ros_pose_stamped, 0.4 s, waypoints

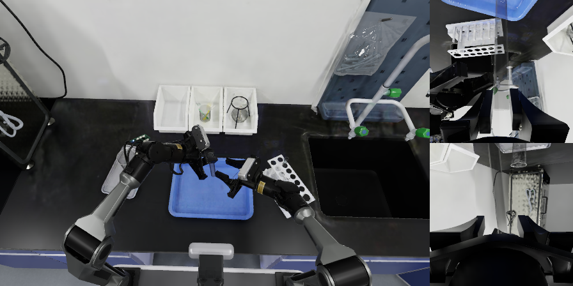R 321 -43 286, 49 85 -20, -87 50 -1, 45. L 344 1 325, 33 -72 -61, 92 38 5, 19. Camera -88 -5 1052, 55 0 -83, 2 -100 2
right_pose: {position: {x: 0.3209, y: -0.0432, z: 0.2860}, orientation: {x: -0.389, y: 0.670, z: 0.314, w: 0.549}}
right_gripper: {position: 0.0451}
left_pose: {position: {x: 0.3438, y: 0.0008, z: 0.3246}, orientation: {x: 0.511, y: 0.738, z: -0.226, w: 0.380}}
left_gripper: {position: 0.0191}

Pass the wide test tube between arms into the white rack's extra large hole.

right_pose: {position: {x: 0.3472, y: -0.0010, z: 0.2764}, orientation: {x: -0.427, y: 0.674, z: 0.261, w: 0.544}}
right_gripper: {position: 0.0442}
left_pose: {position: {x: 0.3439, y: 0.0009, z: 0.3245}, orientation: {x: 0.511, y: 0.738, z: -0.226, w: 0.380}}
left_gripper: {position: 0.0063}
